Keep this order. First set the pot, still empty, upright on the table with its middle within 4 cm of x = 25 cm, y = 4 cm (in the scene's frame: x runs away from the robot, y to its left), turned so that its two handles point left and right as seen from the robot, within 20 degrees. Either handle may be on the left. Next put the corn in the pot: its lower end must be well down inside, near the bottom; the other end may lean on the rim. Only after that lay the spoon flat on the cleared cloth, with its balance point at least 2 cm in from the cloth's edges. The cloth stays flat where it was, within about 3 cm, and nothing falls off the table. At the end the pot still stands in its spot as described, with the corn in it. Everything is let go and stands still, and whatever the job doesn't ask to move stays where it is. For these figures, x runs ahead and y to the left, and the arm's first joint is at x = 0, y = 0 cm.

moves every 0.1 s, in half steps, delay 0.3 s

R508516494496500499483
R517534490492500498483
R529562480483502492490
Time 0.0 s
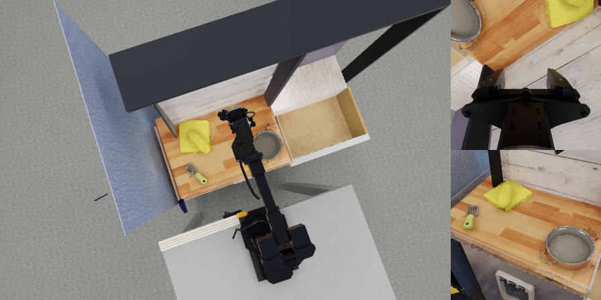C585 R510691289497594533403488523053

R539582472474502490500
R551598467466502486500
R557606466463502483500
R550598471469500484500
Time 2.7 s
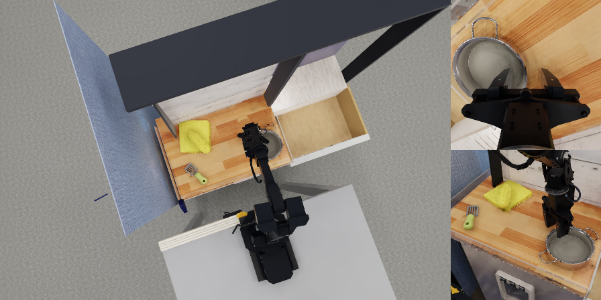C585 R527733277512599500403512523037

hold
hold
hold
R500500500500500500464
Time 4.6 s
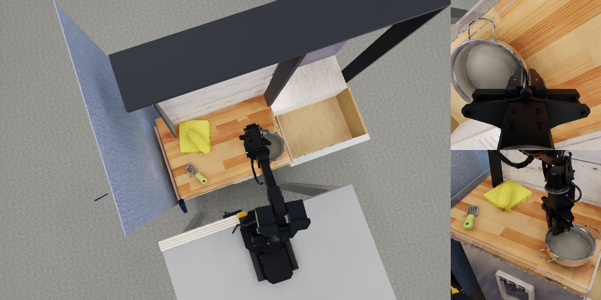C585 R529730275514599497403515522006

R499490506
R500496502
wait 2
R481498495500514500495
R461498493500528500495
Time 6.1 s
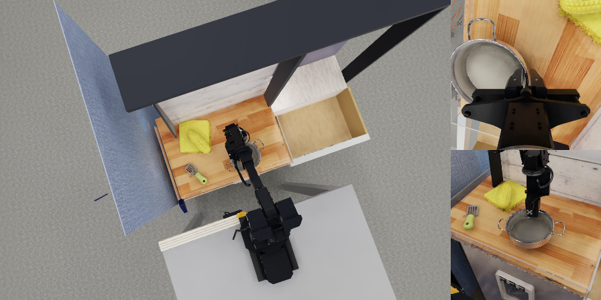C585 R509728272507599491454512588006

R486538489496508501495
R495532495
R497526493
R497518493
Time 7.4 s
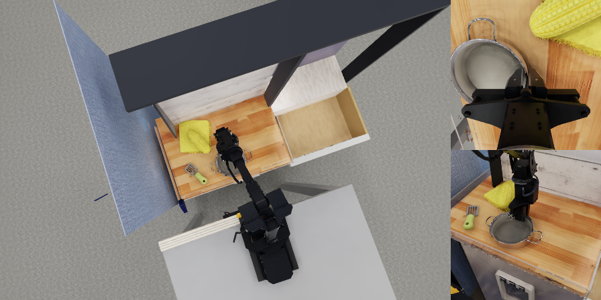C585 R504735271505599489467511594006

R499502498500500500540
R499500498500500500540
R500480502500500500537
R501460506500500500518
R496454509502490500506
R493456511503480503500
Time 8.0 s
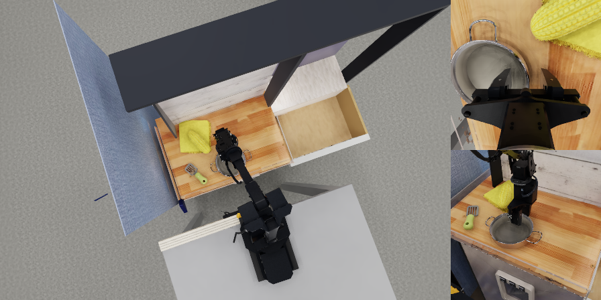C585 R504735270505599489467512594048

R489460514505456505500
R482460514505438505500
R476466515505434505500
R472472512505434505500
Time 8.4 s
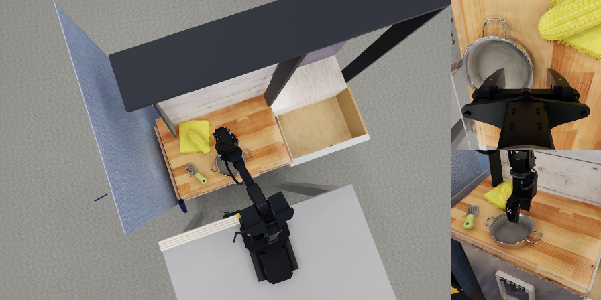C585 R503729270506599487453514587053

R472480512505432505500
R472482512505432505500
R474486512505432505500
R474488512505432505500
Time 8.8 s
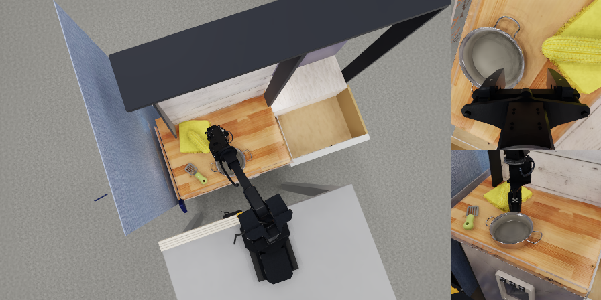C585 R497725272506600492414509550053

R474490512505432505500
R472494512505432505500
R472496512503434505500
R471498511503432505500
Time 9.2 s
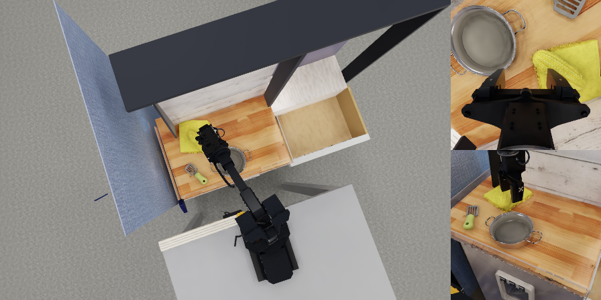C585 R492723273504600497400504501053

R469500511505432505500
R467504511505434505500
R468506513503444505500
R472510512503452505500
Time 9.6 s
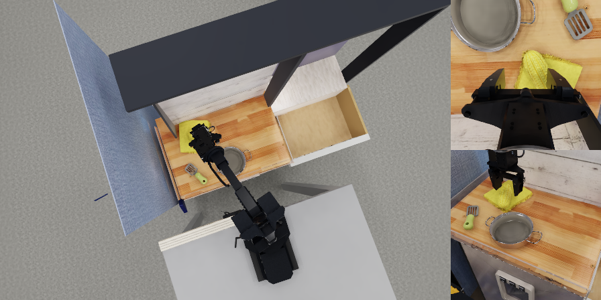C585 R486724275502600500412502453053

R484506508503474503500
R493500504501494502500
R497494505
R496494507
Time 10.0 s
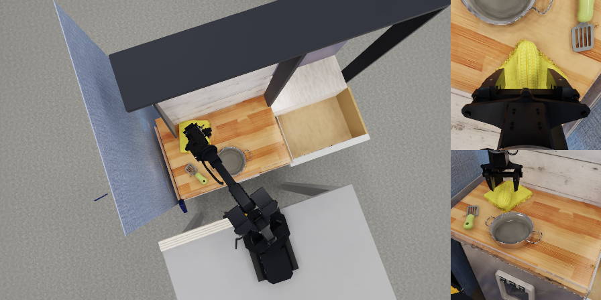C585 R482726276501600500428501431053

R496494507
R499494506
R499496504
hold
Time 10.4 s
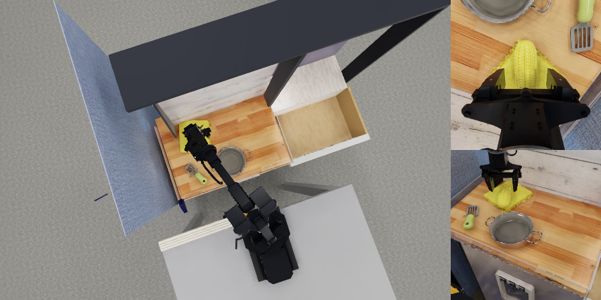C585 R482726276500600501428500431053

hold
hold
hold
hold
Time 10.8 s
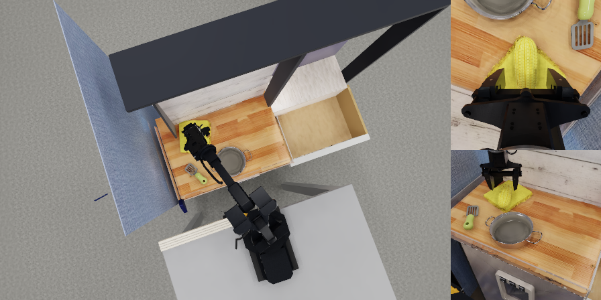C585 R481725276499600501428500430053

hold
R502512499
R503528497500496500500
R503536495
R504540493
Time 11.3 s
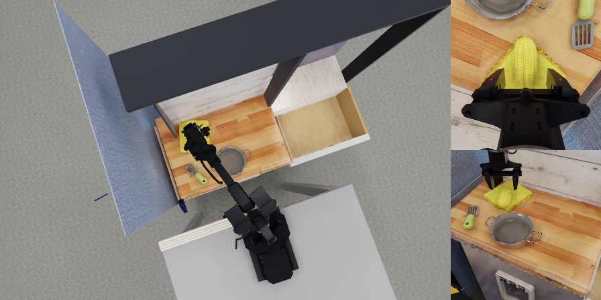C585 R481726277498600503429501430053

R506536493
R506532493
R503524495
R506518493
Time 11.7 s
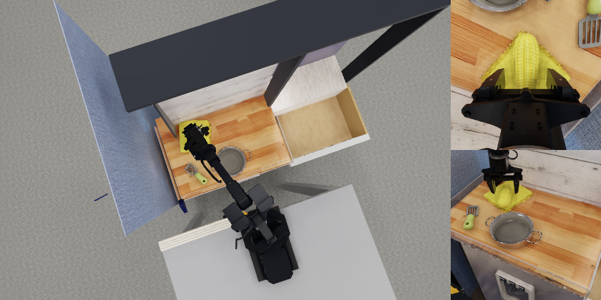C585 R480731278498600504430501429053

R504512493
R503508495
R505508495
R503508495
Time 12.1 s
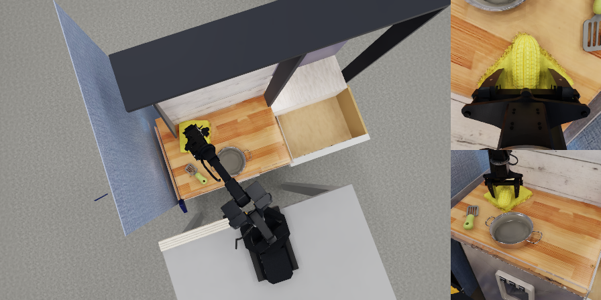C585 R480733278498600503430501429053

R503508495
R503504497
hold
hold
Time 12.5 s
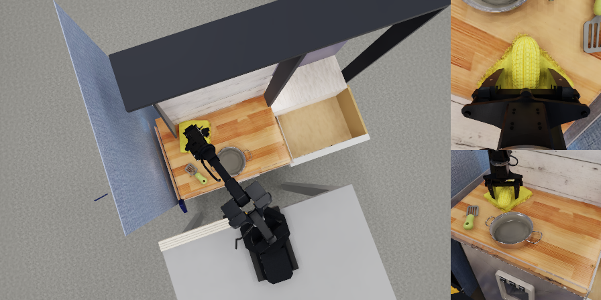C585 R481734277498600503430501429053

hold
R500502500500500500460
R500500500500500500460
R500500500500500500461
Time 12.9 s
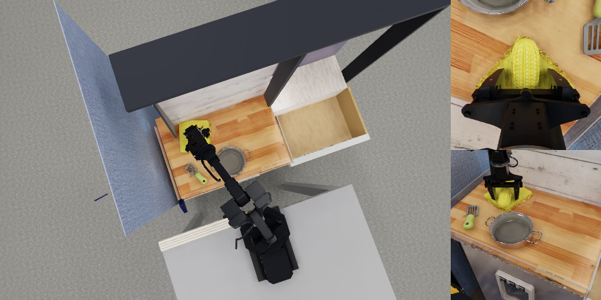C585 R481734277498600503430501429046

R500500500500500500468
R500500500500500500468
R500500500500500500468
R500482500
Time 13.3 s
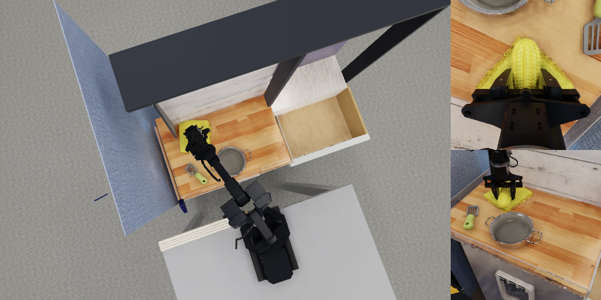C585 R481734277498600503430501429033

R500462500
R500456502
R497454503
R497470503
R497482505
R499488504
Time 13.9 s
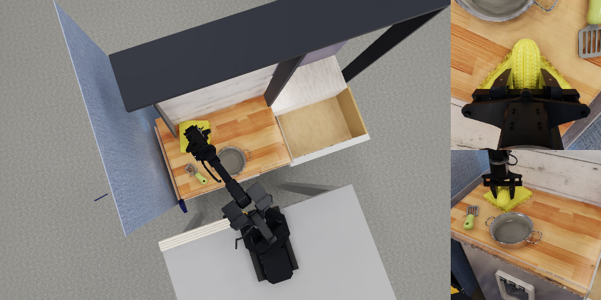C585 R482731275501600499430500429033

R497488505
R499488506
R499488504
R497492503
R498496501
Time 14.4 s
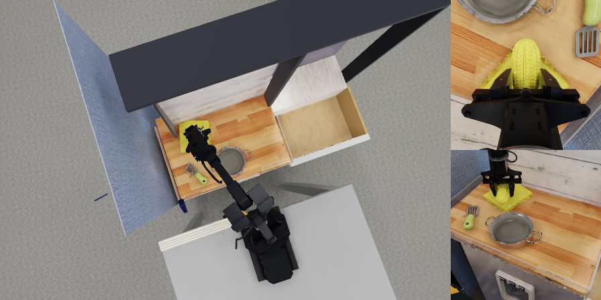C585 R482730276500600500430500429033

hold
hold
hold
R516496492499500498490
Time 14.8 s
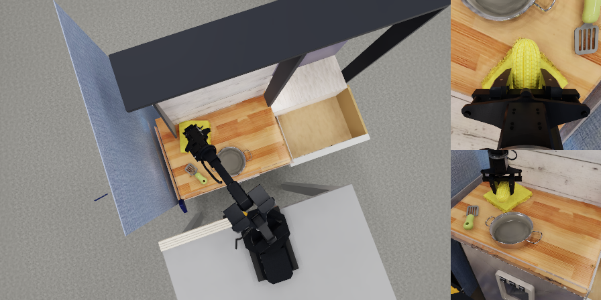C585 R482729276500600501430500429033

R531494481495500495490
R557488466490500489490
R582490450483500484490
R597488447482502481490
R603488446480500479490
R587500453483500484490
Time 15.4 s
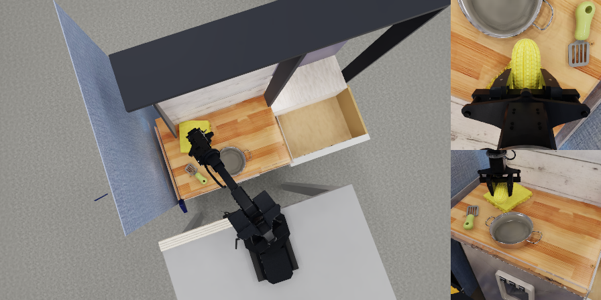C585 R489725269504600494430499428033

R573514462489502487490
R547528476492500490490
R526536488495500495490
R514538495
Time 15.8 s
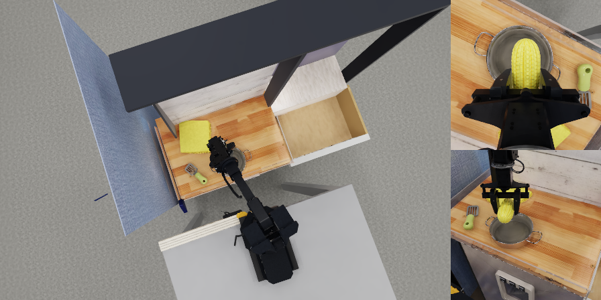C585 R506725260515597483430499428033

R511534496
R509528496
R509524496
R509516496
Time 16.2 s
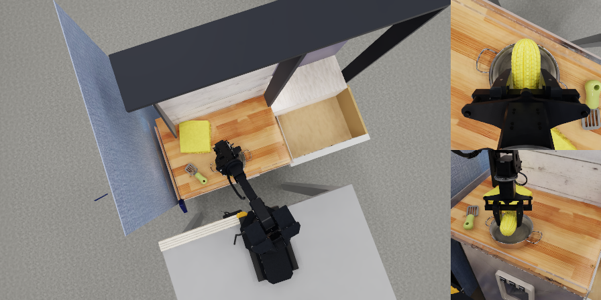C585 R508729259516597483430499429033

R509512496
R509510498
R509508498
R509508498
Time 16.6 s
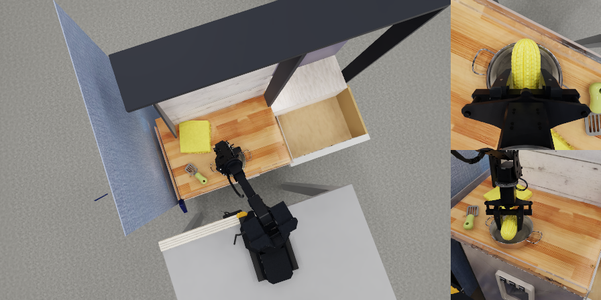C585 R508731259516597483430499429033

R509508498
R505506497
R505504497
hold
hold
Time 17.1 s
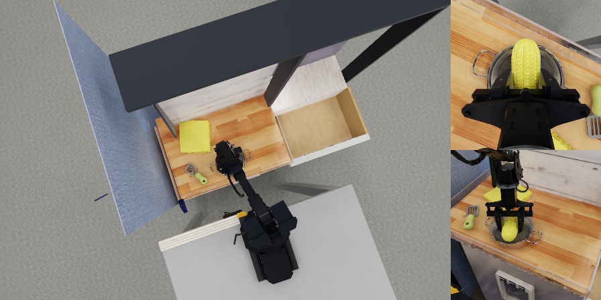C585 R509732259517597482430499429033

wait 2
R500500500500500500514
R500500500500500498513
R500498502500500500511
hold
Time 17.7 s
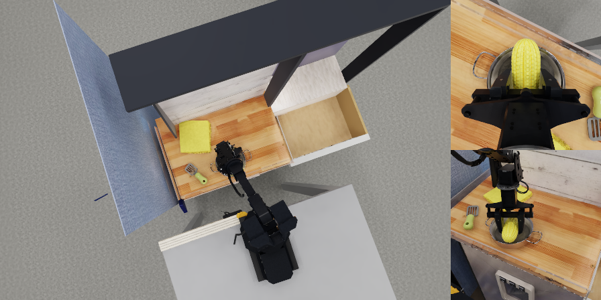C585 R509732259517597482430499429034

R495480505
R490460508
R471452499503500503500
R450450494510498509500
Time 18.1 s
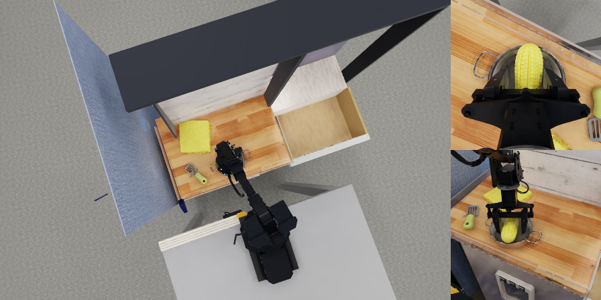C585 R510732258518597481430499428045

R420462473518496519500
R393476450523494526500
R396490446521492524500
R408500447518492519500
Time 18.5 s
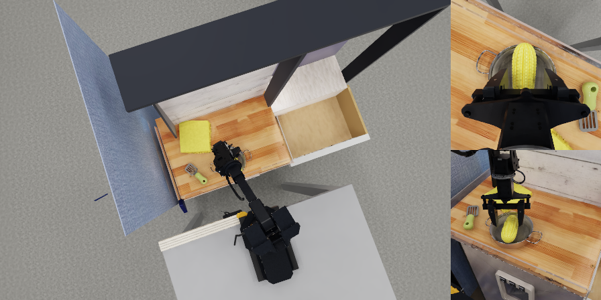C585 R500724256512599489431500428045

R435508462511494513500
R455510473506494510500
R475506484
R488502489
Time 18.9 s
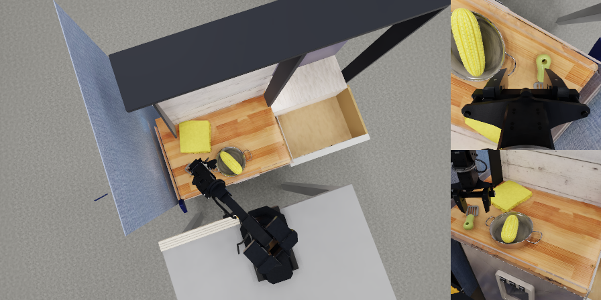C585 R485725249501600501434501425045

R496500493
R496498493
R494498492
R494498492
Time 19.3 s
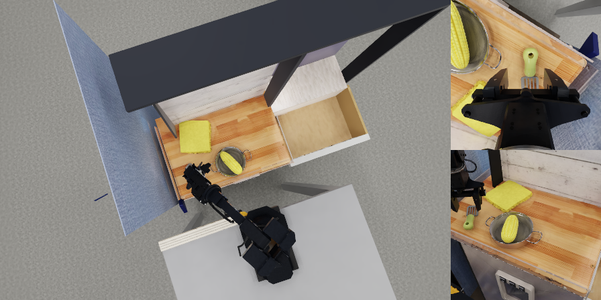C585 R483725248499600503435501424045

R495498495
hold
hold
hold
R500516498
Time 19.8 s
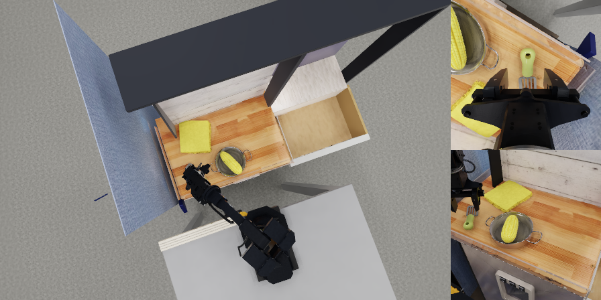C585 R482725247498600502435501424045

R501532496
R503542495
R503544495
R503538497
R503532497
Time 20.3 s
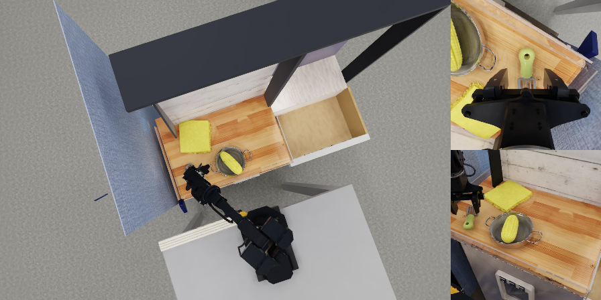C585 R482729247497600503434500425045

R502522499
R500518498
R500510498
R502506499
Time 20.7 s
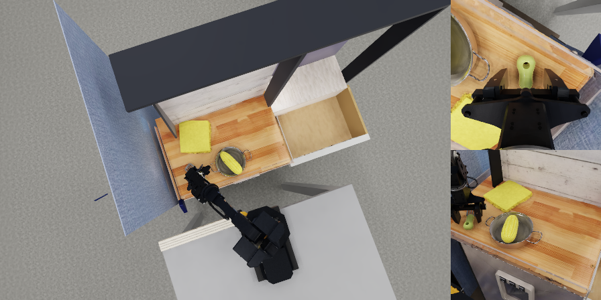C585 R482735247497600503434500425045

hold
hold
R500502498498500500460
R500502500500500500460
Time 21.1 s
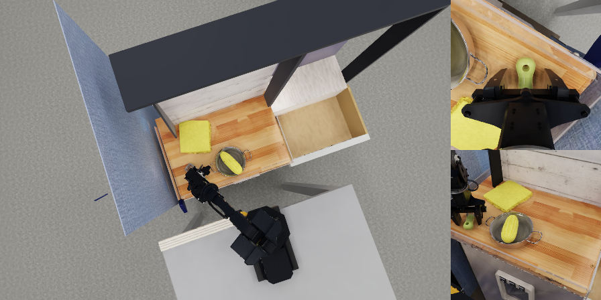C585 R482736247497600503434500425045

R500502500500500498470
R500502500500500498479
R500502500500500500479
R500500500500500500479
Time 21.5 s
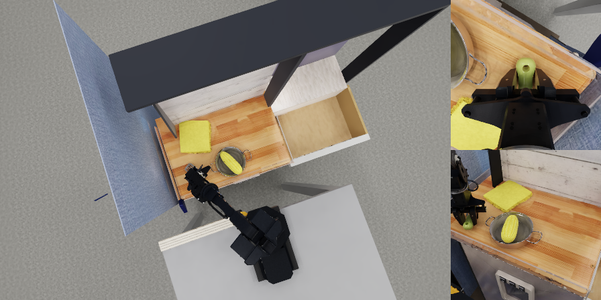C585 R482736247497600502434500425022

R502486500
R500470500
R498462500
R498460501
R497472503
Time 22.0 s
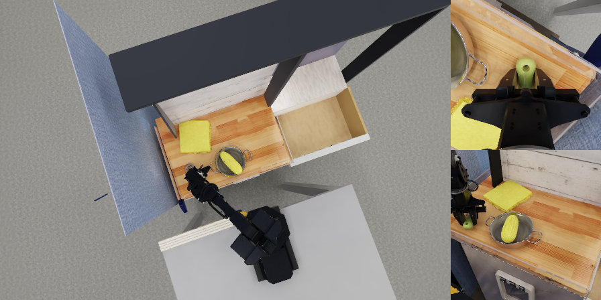C585 R483736246499600500434500425022

R495486503
R495492503
R495490505
R495490503
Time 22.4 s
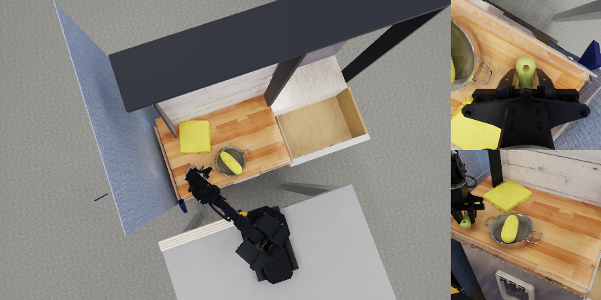C585 R484733245500600500434500425022

R495490503
R497492503
R497496503
hold
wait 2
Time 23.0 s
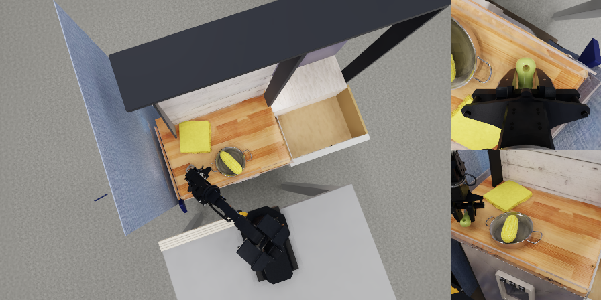C585 R483732245499600500434500425022

R499498522
R498496545
R497496582
R500500611
R503506618
R505510608
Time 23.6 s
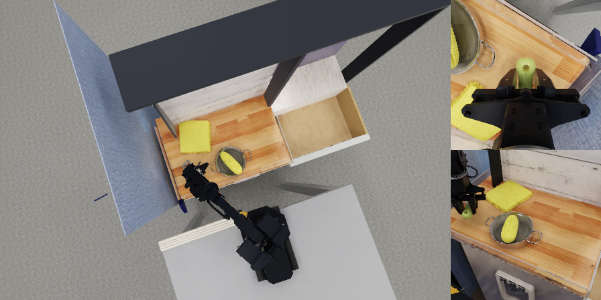C585 R480729253497600502435500424022

R505522581
R505530559
R507536530
R506538518
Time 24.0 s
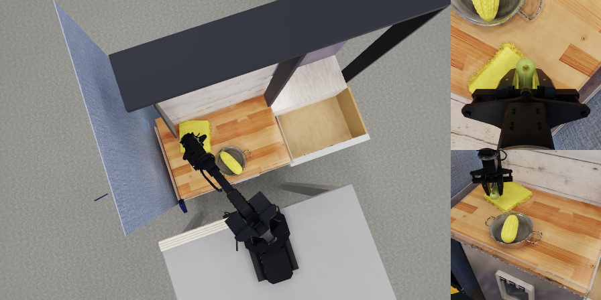C585 R479729275497600503434500425022

R506532508
R507526506
R505516505
R507514504
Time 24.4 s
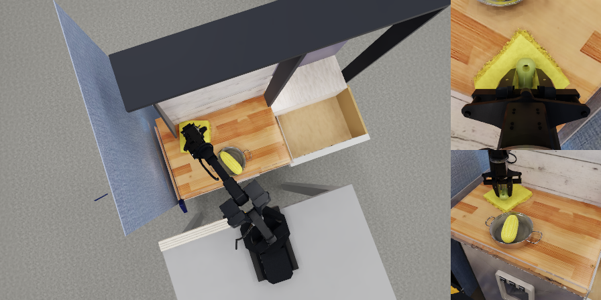C585 R479734278499600501434500425022

R507510504
R507508504
R507508504
R507508504
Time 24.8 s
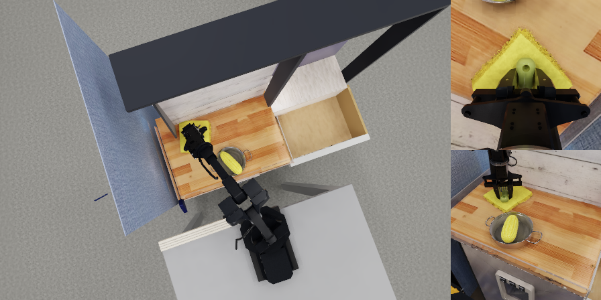C585 R479735278499600501434500425022

R504508501
R502506500
hold
hold
R502502500498500500523
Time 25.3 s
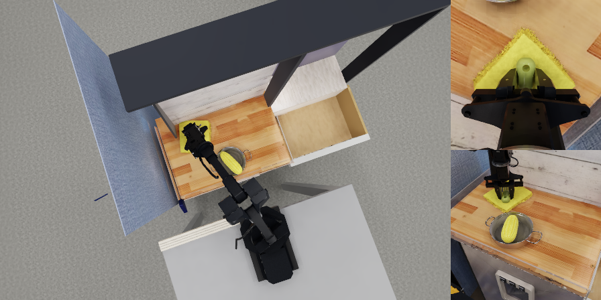C585 R480735279498600501434500425022

R502500500500500500523
R500500498500500500518
hold
R500476502
R498460500
R504436491
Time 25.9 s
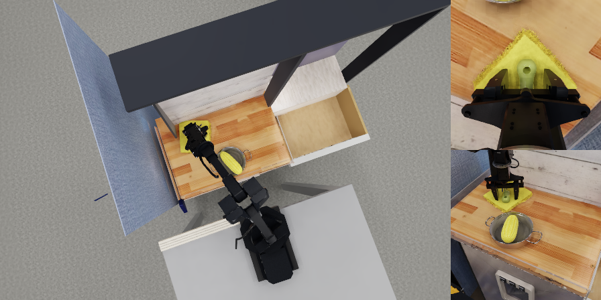C585 R480736279499600501434500425043

R507410489
R518414477
R529426466
R527450465
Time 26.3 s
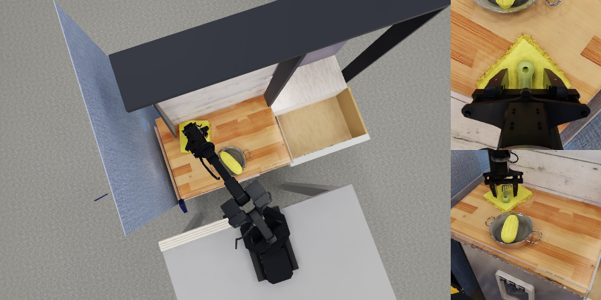C585 R481725277499600500434499425043

R523468471
R514484483
R506492491
R503496497
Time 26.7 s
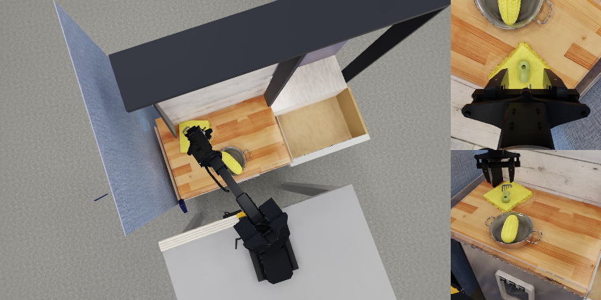C585 R485716272498600502434500425043

R503498495
R503498495
R503496497
R503498497
hold
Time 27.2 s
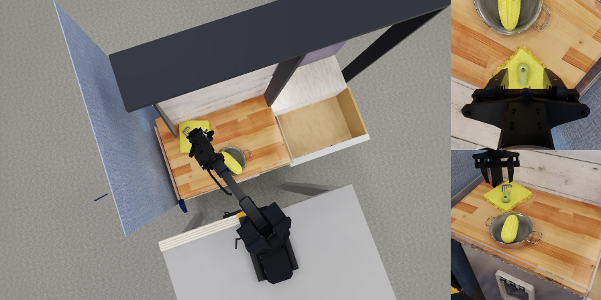C585 R486715271498600502434500425043

hold
hold
hold
hold
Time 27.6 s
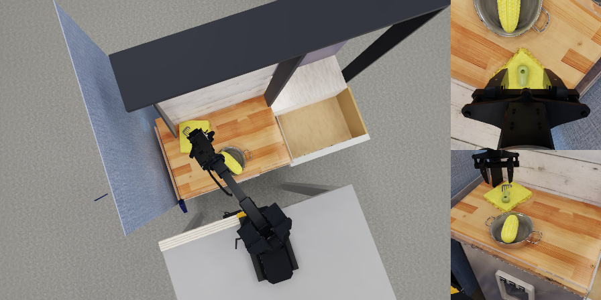C585 R486715271498600502434500425043

hold
hold
hold
hold
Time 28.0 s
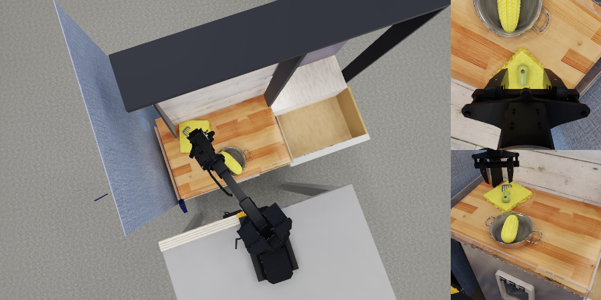C585 R486715271498600502434500425043

hold
hold
hold
hold
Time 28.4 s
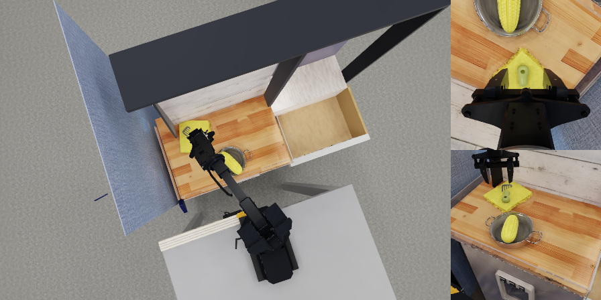C585 R486715271498600502434500425043

hold
hold
hold
hold
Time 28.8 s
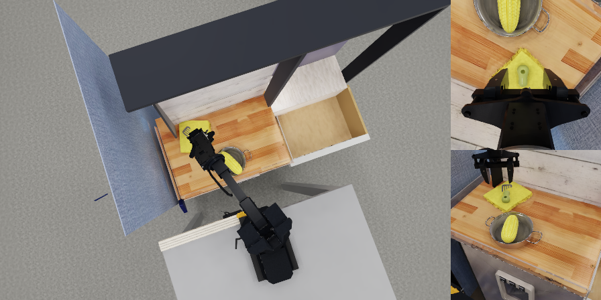C585 R486715271498600502434500425043

done
